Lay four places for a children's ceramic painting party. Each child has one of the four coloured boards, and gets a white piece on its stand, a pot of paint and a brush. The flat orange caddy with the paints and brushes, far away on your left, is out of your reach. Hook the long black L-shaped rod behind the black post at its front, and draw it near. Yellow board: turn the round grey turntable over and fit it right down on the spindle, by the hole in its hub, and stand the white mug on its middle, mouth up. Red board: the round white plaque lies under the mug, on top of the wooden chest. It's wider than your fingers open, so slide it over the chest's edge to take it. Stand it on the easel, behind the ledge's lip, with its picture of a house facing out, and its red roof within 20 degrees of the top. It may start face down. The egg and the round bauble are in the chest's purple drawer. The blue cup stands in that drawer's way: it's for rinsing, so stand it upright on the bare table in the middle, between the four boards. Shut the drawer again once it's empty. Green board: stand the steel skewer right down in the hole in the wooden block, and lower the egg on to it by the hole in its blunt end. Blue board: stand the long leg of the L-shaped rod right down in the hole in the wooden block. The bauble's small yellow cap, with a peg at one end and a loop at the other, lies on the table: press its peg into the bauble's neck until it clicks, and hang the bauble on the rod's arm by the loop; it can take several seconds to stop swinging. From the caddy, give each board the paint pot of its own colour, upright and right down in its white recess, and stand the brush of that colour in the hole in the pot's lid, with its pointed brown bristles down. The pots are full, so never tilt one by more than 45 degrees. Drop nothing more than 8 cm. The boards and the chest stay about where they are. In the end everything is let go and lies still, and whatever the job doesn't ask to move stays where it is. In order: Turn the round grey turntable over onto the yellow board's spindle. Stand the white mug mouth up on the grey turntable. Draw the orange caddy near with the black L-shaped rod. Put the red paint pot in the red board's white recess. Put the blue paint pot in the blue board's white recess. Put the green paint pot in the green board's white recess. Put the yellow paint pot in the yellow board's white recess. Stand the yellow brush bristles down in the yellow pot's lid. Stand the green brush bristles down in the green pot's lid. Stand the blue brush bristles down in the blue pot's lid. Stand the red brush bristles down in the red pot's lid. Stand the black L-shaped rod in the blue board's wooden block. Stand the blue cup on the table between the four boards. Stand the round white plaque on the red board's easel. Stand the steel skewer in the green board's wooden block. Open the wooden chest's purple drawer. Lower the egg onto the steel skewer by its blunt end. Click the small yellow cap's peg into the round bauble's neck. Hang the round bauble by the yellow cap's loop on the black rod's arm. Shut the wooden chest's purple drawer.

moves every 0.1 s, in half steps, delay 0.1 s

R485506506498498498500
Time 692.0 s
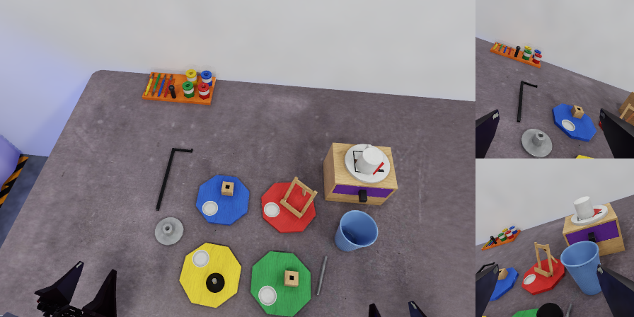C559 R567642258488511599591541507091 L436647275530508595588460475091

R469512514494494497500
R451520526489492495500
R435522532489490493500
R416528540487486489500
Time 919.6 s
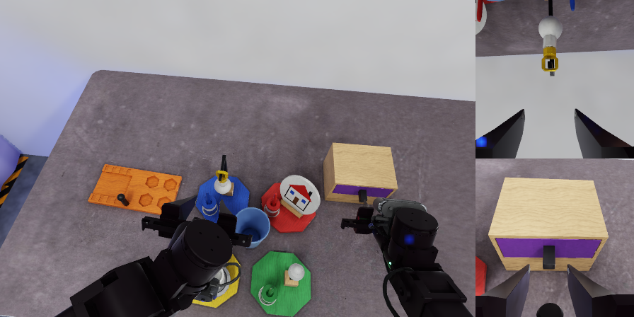C559 R578662311510557582599500489035 L489625300516553583402498520045

hold
hold
hold
hold
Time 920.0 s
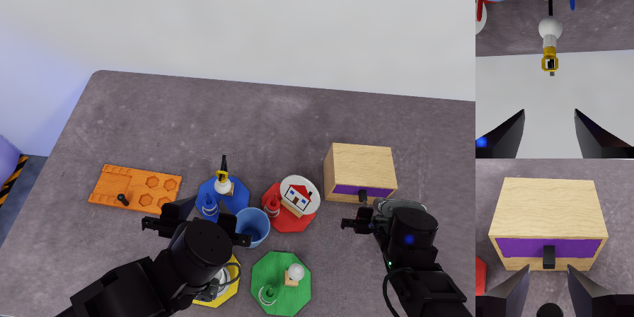C559 R578662311510557582599500489035 L489625300516553583402498520045

hold
hold
hold
hold
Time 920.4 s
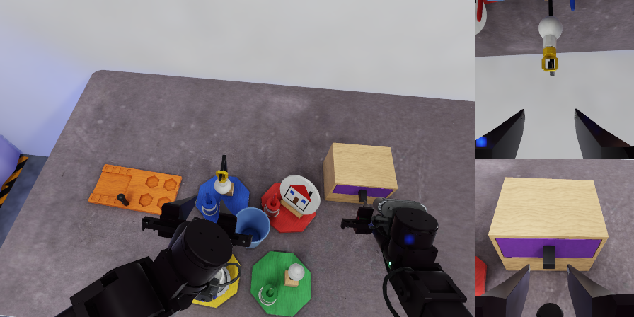C559 R578662311510557582599500489035 L489625300516553583402498520045

done
